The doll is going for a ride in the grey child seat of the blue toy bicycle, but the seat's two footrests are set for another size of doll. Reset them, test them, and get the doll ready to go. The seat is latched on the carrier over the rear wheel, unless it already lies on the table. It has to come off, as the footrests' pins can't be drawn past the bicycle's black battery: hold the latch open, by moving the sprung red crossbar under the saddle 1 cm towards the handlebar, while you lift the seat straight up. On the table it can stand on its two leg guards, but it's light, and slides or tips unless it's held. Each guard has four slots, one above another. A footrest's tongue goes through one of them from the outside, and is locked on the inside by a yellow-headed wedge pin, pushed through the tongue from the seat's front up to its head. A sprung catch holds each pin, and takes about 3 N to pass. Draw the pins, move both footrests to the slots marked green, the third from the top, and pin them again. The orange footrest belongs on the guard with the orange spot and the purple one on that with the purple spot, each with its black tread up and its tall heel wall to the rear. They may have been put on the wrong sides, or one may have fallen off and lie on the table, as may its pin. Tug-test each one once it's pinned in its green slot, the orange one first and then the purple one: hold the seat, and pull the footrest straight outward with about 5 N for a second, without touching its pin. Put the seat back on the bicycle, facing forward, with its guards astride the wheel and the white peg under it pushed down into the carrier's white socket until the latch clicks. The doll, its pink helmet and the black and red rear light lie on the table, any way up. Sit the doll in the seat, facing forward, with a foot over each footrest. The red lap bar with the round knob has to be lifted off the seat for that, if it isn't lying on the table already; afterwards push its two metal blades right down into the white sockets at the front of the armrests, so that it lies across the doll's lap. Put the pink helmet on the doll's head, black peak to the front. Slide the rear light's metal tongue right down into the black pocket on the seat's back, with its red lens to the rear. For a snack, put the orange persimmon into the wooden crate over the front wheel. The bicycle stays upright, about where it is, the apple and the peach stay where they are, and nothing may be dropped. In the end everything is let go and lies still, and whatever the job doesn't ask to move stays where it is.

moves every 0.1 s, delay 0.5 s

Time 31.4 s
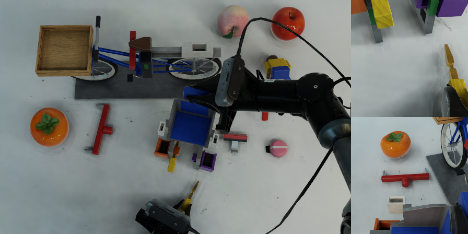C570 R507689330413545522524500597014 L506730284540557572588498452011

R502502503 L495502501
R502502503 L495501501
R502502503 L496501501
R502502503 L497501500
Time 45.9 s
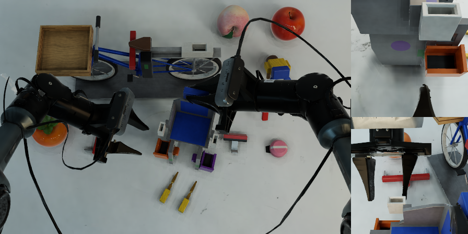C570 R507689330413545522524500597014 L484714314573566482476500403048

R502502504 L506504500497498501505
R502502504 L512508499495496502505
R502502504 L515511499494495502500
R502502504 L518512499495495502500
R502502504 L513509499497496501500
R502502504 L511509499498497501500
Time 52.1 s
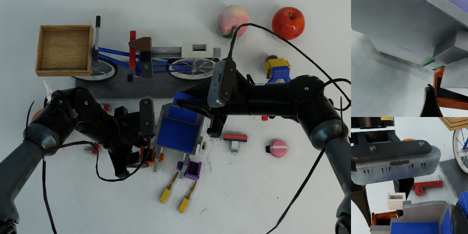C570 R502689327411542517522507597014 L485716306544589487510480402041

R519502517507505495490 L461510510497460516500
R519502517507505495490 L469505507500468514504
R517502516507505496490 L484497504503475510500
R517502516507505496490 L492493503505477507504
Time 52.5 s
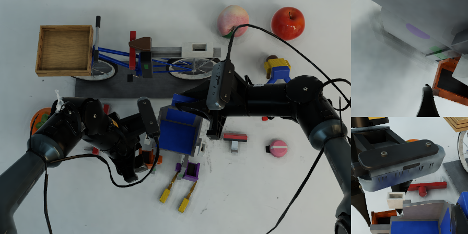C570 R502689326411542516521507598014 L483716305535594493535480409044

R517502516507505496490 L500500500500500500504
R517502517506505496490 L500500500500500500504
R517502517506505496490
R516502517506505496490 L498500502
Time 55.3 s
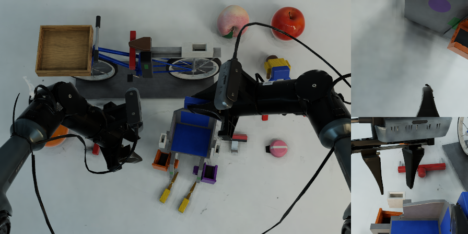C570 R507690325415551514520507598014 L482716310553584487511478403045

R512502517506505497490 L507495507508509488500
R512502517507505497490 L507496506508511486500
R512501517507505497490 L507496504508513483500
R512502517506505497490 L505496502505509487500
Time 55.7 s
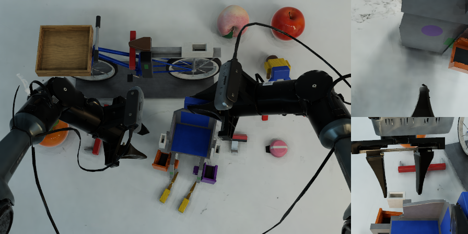C570 R507690325415551514520507598014 L485715312563576485494486401049

R512502517506505497490 L502496502503505492500
R512502517506505497490 L501496502501502496500
R512502517506505497490 L500497502
R512502517506505497490 L500498501
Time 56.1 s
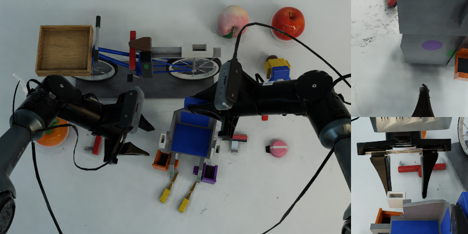C570 R507690325415551514520507598014 L487715314571569484482495402049

R512501517506505497490 L500498501
R512502517506505497490 L500498501
R512502517506505497490
R512502517506505497490
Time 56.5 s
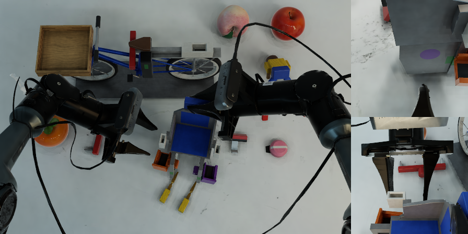C570 R507690325415551514520507598014 L488714314575564481476500403049

R512502517506505497490
R512502517506505497490
R512502517506505497490 L501502491499501502506
R512502517506505497490 L502503482499503505506
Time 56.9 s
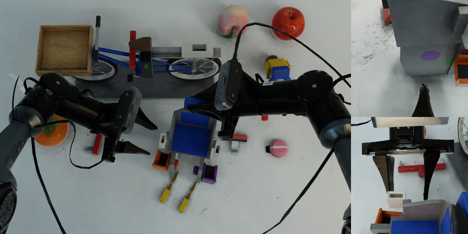C570 R507690325415551514520507598014 L488714314575563481476500403049

R512502517506505497490 L502503483499503504500
R512501517506505497490 L504504482499503505500
R512502517506505497490 L506506483500503505500
R512502517506505497490 L505506486500502505500
R512502517506505497490 L506507490501501504500
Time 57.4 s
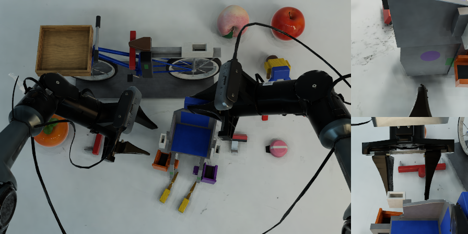C570 R507690325415551514520507598014 L488714313575563480475499403053

R512502517506505497490 L506507493501500503500
R512502517506505497490 L506508495
R512502517506505497490 L505505496
R512502517506505497490 L505505497
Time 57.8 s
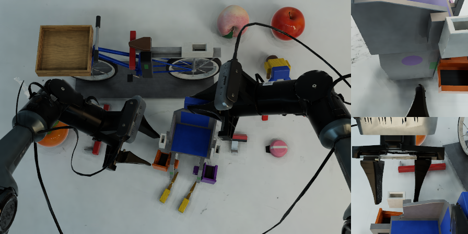C570 R507690325415551514520507598014 L489715308573564477472497404054

R512502517506505497490 L506506496
R512502517506505497490 L508508496
R512502517506505497490 L508508496
R512502517506505497490 L505507497
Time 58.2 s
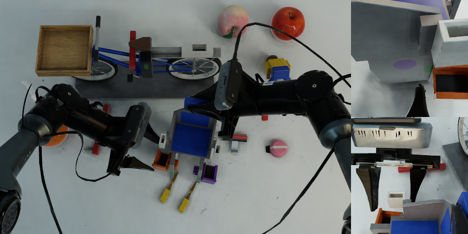C570 R507690325415551514520507598014 L491717307571566476471496404054

R512502517506505497490 L503506497
R512502517506505497490 L502505497
R512501517506505497490 L502505497
R512502517506505497490 L502505497
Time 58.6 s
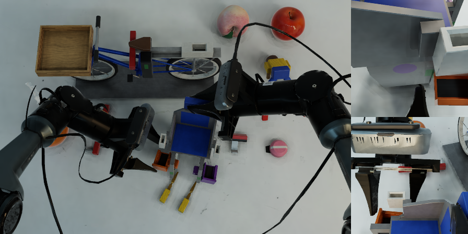C570 R507690325415551514520507598014 L492717306571566477471497404054

R512502517506505497490 L501504498
R512502517506505497490 L501502499
R512501517506505497490
R512502517506505497490
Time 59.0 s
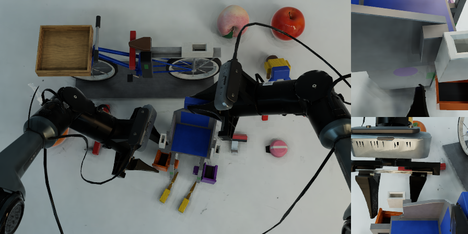C570 R507690325415551514520507598014 L493718306571566477472497404054

R512502517506505497490
R512502517506505497490
R512502517506505497490 L500500500500500500494
R512502517506505497490 L500500499500500500494
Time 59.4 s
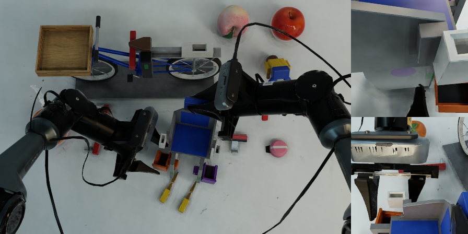C570 R507690325415551514520507598014 L493719305571567477472497404054

R512502517506505497490 L500500500500500500488
R512502517506505497490 L500500500500500500488
R512502517506505497490 L500500500500500500488
R512502517506505497490 L500500500500500500488
R512502517506505497490 L500500500500500500488
R512501517506505497490 L500500500500500500494
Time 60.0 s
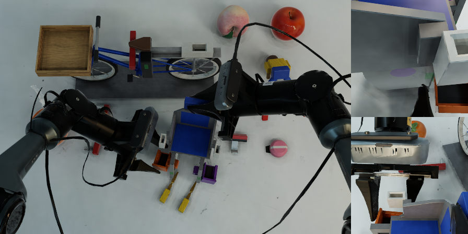C570 R507690325415551514520507598014 L493719305571567477472497404048

R512502517506505497490 L500500500500500500494
R512502517506505497490 L500500500500500500494
R512502517506505497490 L500500500500500500504
R512501517506505497490
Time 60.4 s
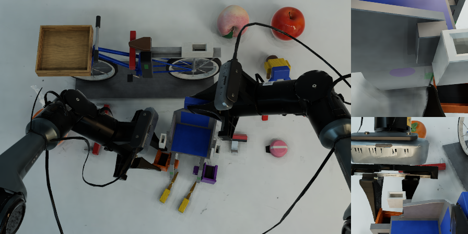C570 R507690325415551514520507598014 L493719305571567477472497404038

R512502517506505497490
R512502517506505497490
R512502517506505497490
R512502517506505497490
R512502517506505497490
R512502517506505497490 L500500499498497503500
R512502517506505497490 L499501498496493506500
R512501517506505497490 L499502497495490509500
R512502517506505497490 L499503497495489511500
R512502517506505497490 L497503498496492508500
R512502517506505497490 L495504499497495505500
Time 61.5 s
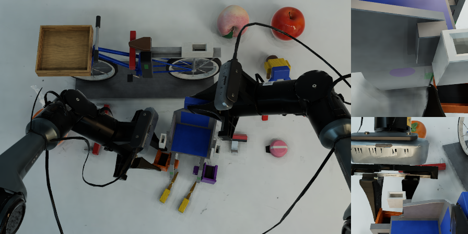C570 R507690325415551514520507598014 L493719305571567477472496404038

R512502517506505497490 L492504500498497503500
R512502517506505497490 L489504500498498503500
R512501517506505497490 L490504500498498503500
R512502517506505497490 L488504500498498503500
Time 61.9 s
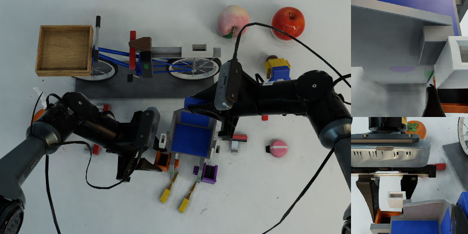C570 R507690325415551514520507598014 L493719305567571480480492402038

R512502517506505497490 L485504500498498503500
R512502517506505497490 L485504500498498503500
R512502517507505497490 L500500500500500500500
R512501517507505497490
R512502517507504497490
R512502517507504497490 L497500501
R512502517507505497490 L498501500499500504500
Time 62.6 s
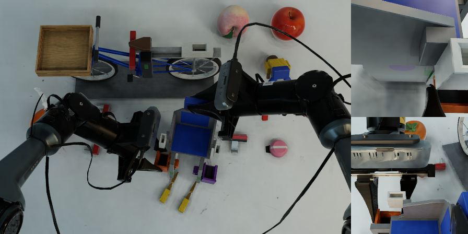C570 R508690325415551514520507598014 L493719305567572481481491402038

R512501517507505497490 L498502500498500507500
R512502517507504497490 L498503500498500507500
R512501517507504497490 L497504500499500505500
R512502517507505497490 L496505500500500503500
R512502517507505497490 L495506501
R512502517507505497490 L494506501
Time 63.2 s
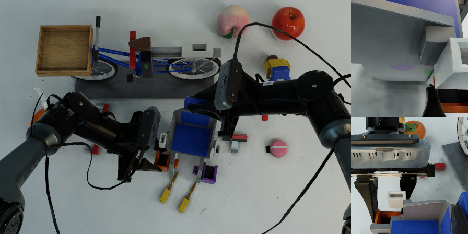C570 R508690325415551514520507598014 L493719305566573480482490402038

R512502517507505497490 L493507501
R512502517507505497490 L492507501
R512502517507505497490 L491507501
R512502517507505497490 L489507501
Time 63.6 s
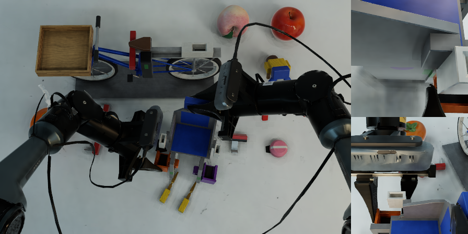C570 R508690325415551514520507598014 L493719305564574480482489402038

R512502517507505497490 L487507501
R512502517507505497490 L485508501
R512502517506505497490 L484507502499499503500
R512502517506505497490 L483507502499499503500
R512502517506505497490 L483507502499499503500
R512502517506505497490 L482507502499500503500
R512502517507505497490 L480507502499500503500
R512501517507505497490 L484506502500500503500
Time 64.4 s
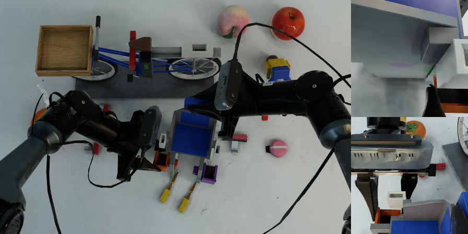C570 R508690325415551514520507598014 L493719305564574480481490402038

R512502517507505497490 L489506500
R512502517507505497490 L494503500
R512502517507505497490 L496502500
R512502517506505497490 L496501501
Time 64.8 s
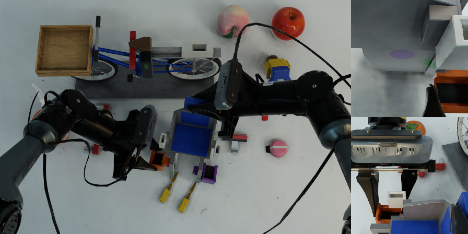C570 R508690325415551514520507598014 L490719305564574480481489402038

R512502517506505497490 L496501501
R512502517506505497490 L497501501
R512502517506505497490 L498501500
R512502517506505497490
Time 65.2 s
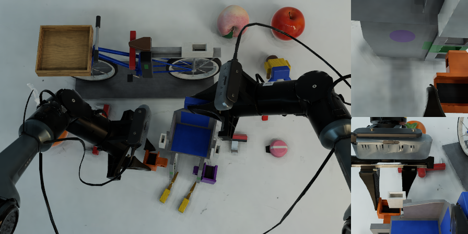C570 R508690325415551514520507598014 L487720306563575479482488402038

R512502517506505497490
R512502517506505497490
R512502517506505497490
R512502517506505497490 L495497502498495505500
R512502517506505497490 L489494503497489511500
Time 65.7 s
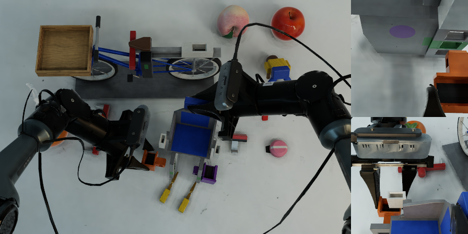C570 R508690325415551514520507598014 L487721306562576479482488402038

R512502517506505497490 L485490506496484515500
R512502517506505497490 L484485508498483515500
R512502517506505497490 L485484509499482514500
R512502517506505497490 L487482510501482514500
R512502517506505497490 L488481511501481513500
R512502517506505497490 L490482510501480512500
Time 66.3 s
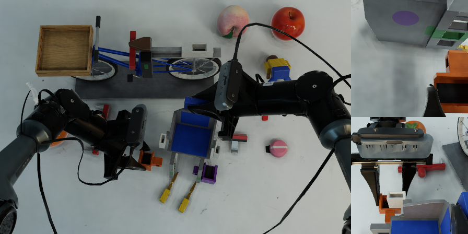C570 R508690325415551514520507598014 L484721306558580481489485402038

R512502517506505497490 L491484507501479510500
R512502517506505497490 L493485506501478509500
R512501517506505497490 L494486504501478508500
R512502517506505497490 L494489501500478508500
